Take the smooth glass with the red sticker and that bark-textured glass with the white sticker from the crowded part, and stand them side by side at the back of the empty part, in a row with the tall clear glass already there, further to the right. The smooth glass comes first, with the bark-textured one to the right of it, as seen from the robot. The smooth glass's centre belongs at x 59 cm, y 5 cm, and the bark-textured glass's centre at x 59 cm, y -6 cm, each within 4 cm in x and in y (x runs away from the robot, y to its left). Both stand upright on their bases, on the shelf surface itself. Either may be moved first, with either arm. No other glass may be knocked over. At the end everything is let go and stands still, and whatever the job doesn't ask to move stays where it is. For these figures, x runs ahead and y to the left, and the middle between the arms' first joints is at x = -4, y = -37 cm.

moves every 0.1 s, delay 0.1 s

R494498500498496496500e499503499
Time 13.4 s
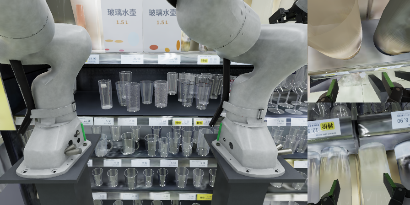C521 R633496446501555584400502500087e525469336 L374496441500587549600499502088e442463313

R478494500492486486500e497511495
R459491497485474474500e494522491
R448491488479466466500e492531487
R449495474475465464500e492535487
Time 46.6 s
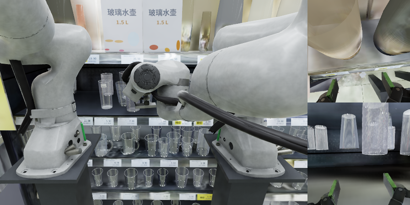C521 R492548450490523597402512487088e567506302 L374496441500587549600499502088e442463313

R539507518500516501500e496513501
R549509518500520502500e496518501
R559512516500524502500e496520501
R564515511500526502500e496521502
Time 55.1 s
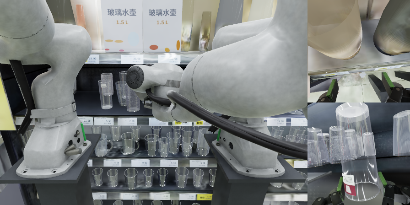C521 R521556457535528589407500536066e561506303 L374496441500587549600499502088e442463313

R471496498501490500490e500497500
R475497497500492500490
R479497497500493500490
R471497496501490499490
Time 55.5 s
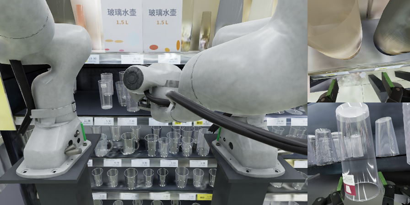C521 R510555455523528593403500524066e561505303 L374496441500587549600499502088e442463313

R475497496501492500490
R478497497501493500490
R471497495501490499490
R475497496500492499490
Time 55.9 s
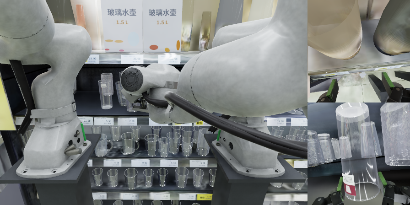C521 R498555452509528595400500509066e561505303 L374496441500587549600499502088e442463313

R478497497500494500490e495498501
R471496496501491500490
R478498495500493500490
R483498497500495499490
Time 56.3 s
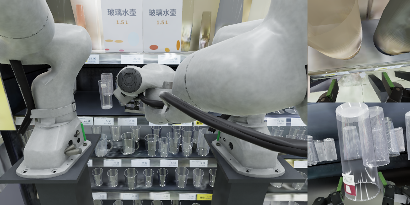C521 R489555451500529596400499500066e559505304 L374496441500587549600499502088e442463313

R478497497501492499490
R470498496500491500490
R473498500501492500490
R472497502501492500490
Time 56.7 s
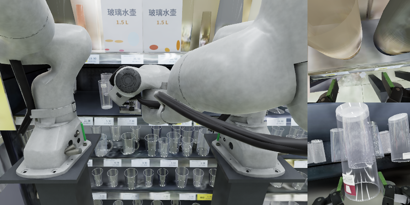C521 R479556449490529595401499489066e556505305 L374496441500587549600499502088e442463313

R472496502501492500490e482499506
R471496505501492499490
R468496507501491500490
R466497510501490500490
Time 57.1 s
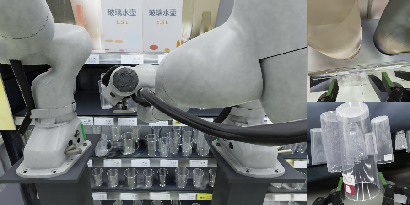C521 R467555450478528593403499477066e548505308 L374496441500587549600499502088e442463313

R465497511501490499490
R479497507501495499490
R478497505501495500490
R472497503501492500490
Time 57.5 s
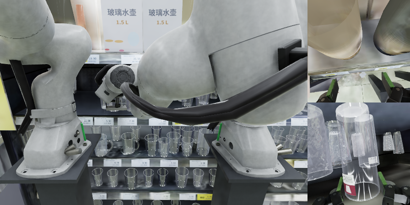C521 R454555453467528590406500466066e536504314 L374496441500587549600499502088e442463313

R474497506501493500490
R475497511501494499490
R471497504501492499490
R468498502501492500490
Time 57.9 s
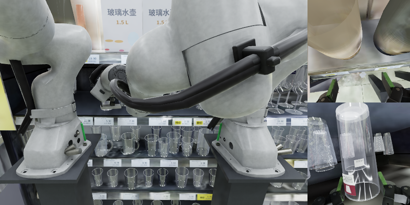C521 R444555455459528587410500457066e529504319 L374496441500587549600499502088e442463313

R472498506501494500490
R482498503501496500490
R486498501501497500490
R487498499502497500490
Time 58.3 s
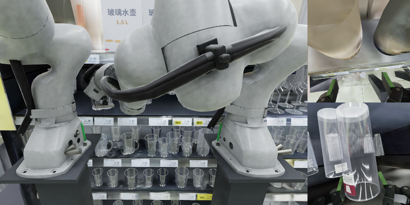C521 R434555457452528583413499450066e522505325 L374496441500587549600499502088e442463313

R485498501502497500490
R490498503
R492498502501498500490
R492497500
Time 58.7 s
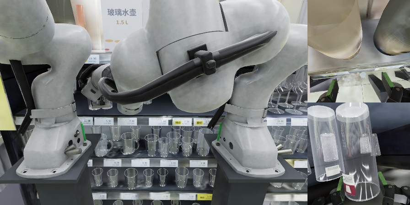C521 R429555457449527582415499448066e521506327 L374496441500587549600499502088e442463313

R492498501501498499490
R492498501
R492498501501498500490
R492498500
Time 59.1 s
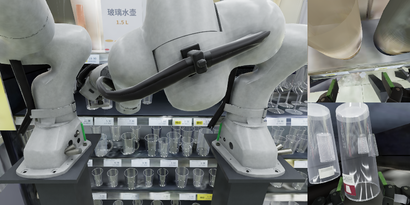C521 R426555458448527581416499446066e519506328 L374496441500587549600499502088e442463313

R496498501
R498499500e498498502
hold
hold
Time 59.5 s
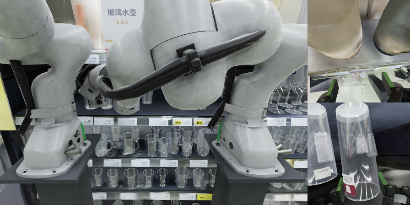C521 R425555458447527581416499445066e518506329 L374496441500587549600499502088e442463313

R499498500
R500498500
hold
hold
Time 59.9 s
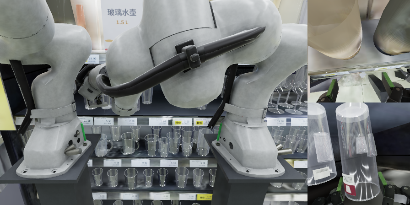C521 R425554458447527580416500445066e518505330 L374496441500587549600499502088e442463313

hold
hold
hold
hold
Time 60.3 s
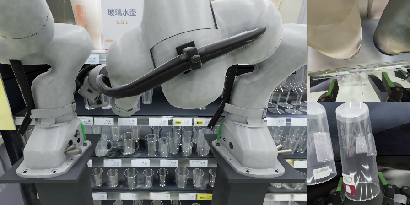C521 R425554458447526581416500445066e518505329 L374496441500587549600499502088e442463313

R495499502e497499504
R483496510501499501490e490505512
R466494520502498503490e482513524
R454494531503498504490e475522534
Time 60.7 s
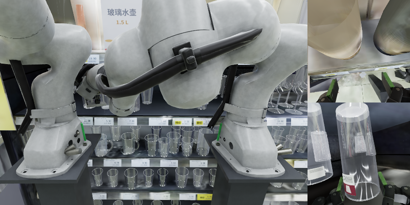C521 R421553460446525580417500444066e516507332 L374496441500587549600499502088e442463313

R451498534503498503490e475526540
R453502530502498502490e480525539
R460504526502498501490e484522536
R470506521e489517531
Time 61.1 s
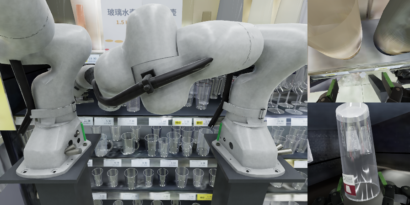C521 R402553472443519580419499442066e508516346 L374496441500587549600499502088e442463313

R482506513e493511520
R493502504e498504508
hold
hold
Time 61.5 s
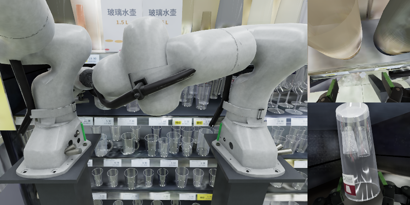C521 R396555477442519579419499441066e505520354 L374496441500587549600499502088e442463313

hold
hold
hold
hold
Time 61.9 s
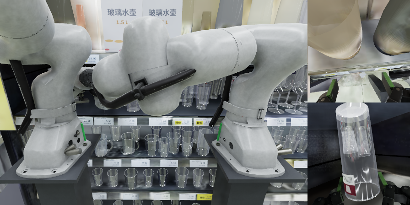C521 R396554477442519579419499441066e505520353 L374496441500587549600499502088e442463313

hold
hold
R500501503500501500490e500503501
R503503509500506500490e500504501
R507506516500511499490e501506501
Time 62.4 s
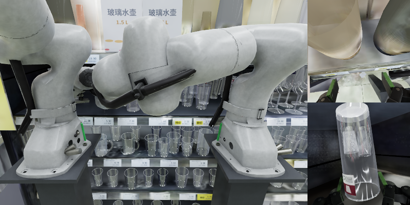C521 R396555478444519581418499443066e505520353 L374496441500587549600499502088e442463313

R510507519500515499490e501507501
R513505520501517500490e501507502
R516501519503518501490e501508502
R516498515504516502490e501507502
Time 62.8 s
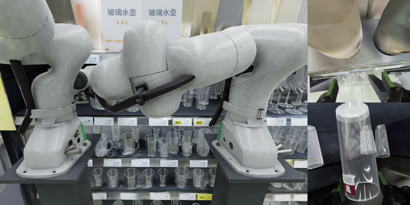C521 R402557486464519591407500463066e505522354 L374496441500587549600499502088e442463313

R513497510504513501490e501506501
R508497506503508501490e500504501
R502499502501503501490e500502501
hold
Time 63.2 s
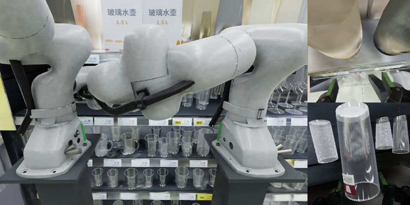C521 R407555490479514597402499479066e505524354 L374496441500587549600499502088e442463313

hold
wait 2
R502502507500502499490e498500506
R507506523501507499490e494500519
R512508540503513499490e490501534
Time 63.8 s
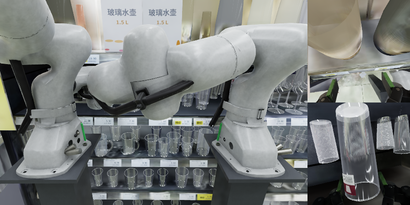C521 R408556493482514597402499482066e505524357 L374496441500587549600499502088e442463313

R514506548505515499490e489501544
R513501542506513500490e491501542
R509498525505509500490e495500527
R502498507502503500490e499500509
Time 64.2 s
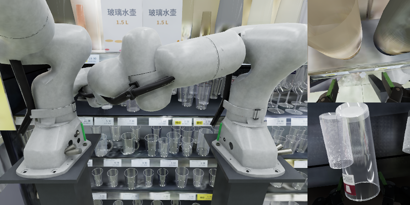C521 R415558512502507600400501502066e501524371 L374496441500587549600499502088e442463313

R499499497
R500499497
hold
hold
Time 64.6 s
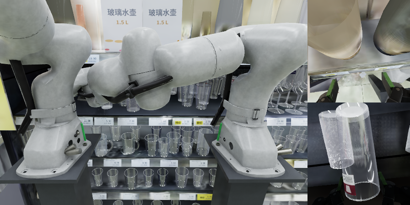C521 R415558511502507600400500502066e501524373 L374496441500587549600499502088e442463313

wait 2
R499500501e500500503
R494501506499501500490e499500511
R488501512499501501490e498500523
R483502518498501501490e498500535
R482502522497501501490e499499542
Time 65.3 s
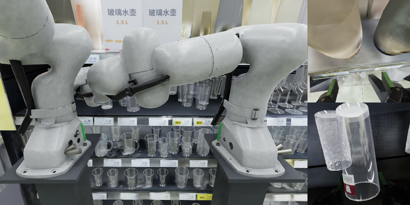C521 R412558514503508600400500503066e501524378 L374496441500587549600499502088e442463313

R483503522496501501490e502499546
R484502522496501501490e505499549
R487502521496501500490e508499549
R491501519496501500490e510499548
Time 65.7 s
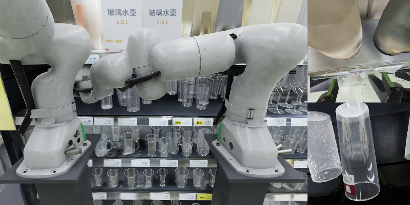C521 R406559524505514599400499505066e502524397 L374496441500587549600499502088e442463313

R494501516496501500490e512499543
R498500513497501500490e512500536
R499500508e510500528
R499500504499500500490e506499516
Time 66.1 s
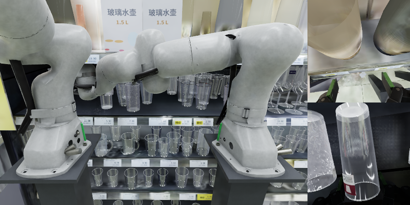C521 R405560529506518598400500506066e505524411 L374496441500587549600499502088e442463313

R499498501e503499507
hold
hold
hold
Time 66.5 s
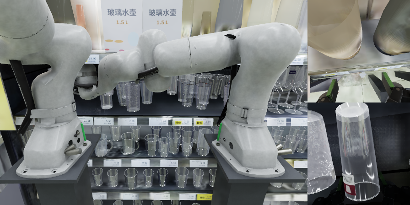C521 R405560530506519598400500506066e507524414 L374496441500587549600499502088e442463313

R499498500
hold
Re499499498
Re498500496
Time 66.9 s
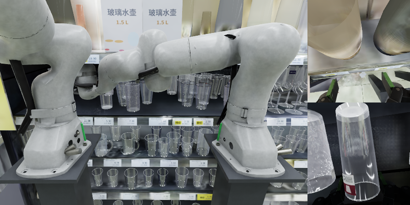C521 R404559530506519598400500506066e507524415 L374496441500587549600499502088e442463313

Re498500495
Re498500495
Re498500495
Re498500495
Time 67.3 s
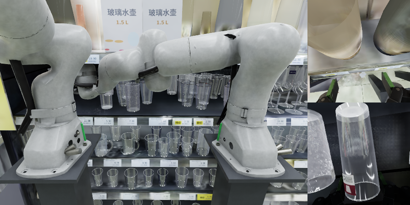C521 R404559530506519598400500506066e507523415 L374496441500587549600499502088e442463313

Re498500495
Re498500495
Re498500495
Re498500495
Re498500495
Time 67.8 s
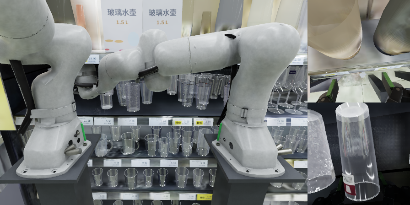C521 R404559530506519598400500506066e507523415 L374496441500587549600499502088e442463313

Re498500495
R500500500500500500514e498499495
R500500500500500500514e498499495
R500500500500500500514e498499495
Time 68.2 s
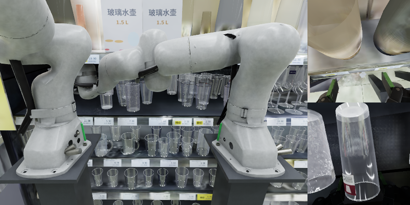C521 R404559530506519598400500506069e507523415 L374496441500587549600499502088e442463313

R500502499499500500508e498500495
R501503499e498501495
hold
hold
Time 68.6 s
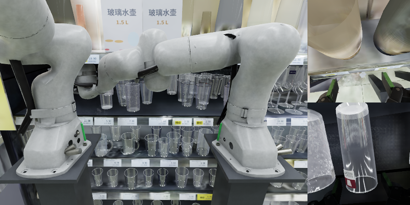C521 R404559530506519598400500506080e507523415 L374496441500587549600499502088e442463313

hold
hold
hold
hold
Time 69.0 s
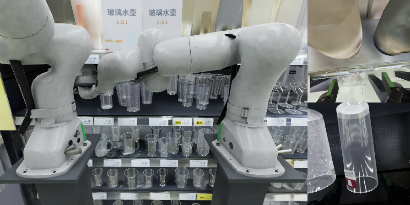C521 R405559530506519598400500506080e506523413 L374496441500587549600499502088e442463313

hold
hold
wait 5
R497505487500500498500e497501491
R492518459500500494500e488504464
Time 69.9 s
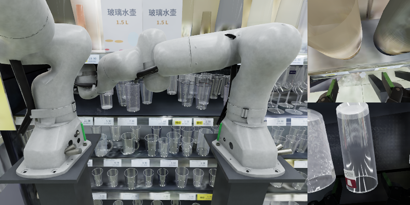C521 R404560529505519598400501505080e505524408 L374496441500587549600499502088e442463313

R492530433500501490500e483505440
R499526440500502491500e487504445
R504510476500502496500e495500475
R503498506
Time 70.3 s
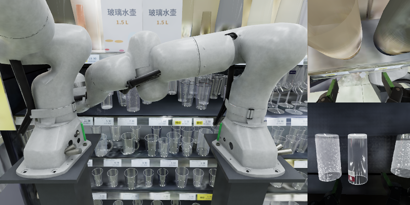C521 R402569506509518598401512507080e501525394 L374496441500587549600499502088e442463313

R500499509
R498501499
R499501496
hold
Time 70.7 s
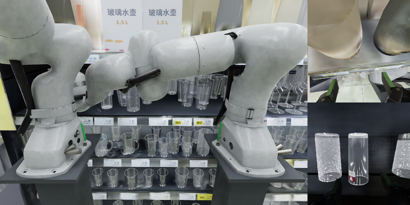C521 R402569508509519598401512507080e501525394 L374496441500587549600499502088e442463313

R500500503
hold
hold
hold
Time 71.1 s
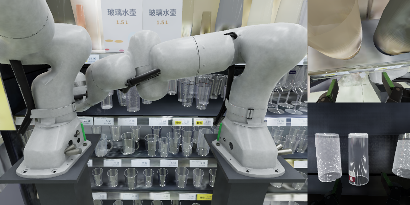C521 R402569509509519598401512507080e501525395 L374496441500587549600499502088e442463313

hold
hold
hold
hold
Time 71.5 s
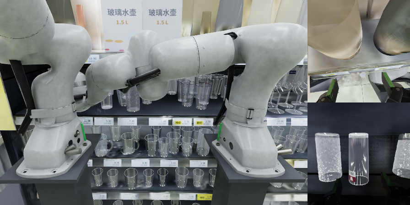C521 R402569509509519598401512507080e501525395 L374496441500587549600499502088e442463313

hold
hold
hold
hold
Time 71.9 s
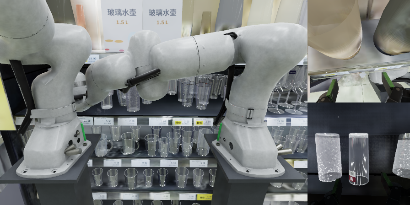C521 R402569509509519598401512507080e501525395 L374496441500587549600499502088e442463313

hold
hold
hold
hold
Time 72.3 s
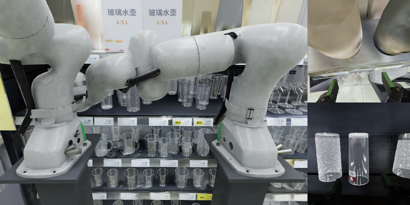C521 R402569509509519598401512507080e501525395 L374496441500587549600499502088e442463313

done
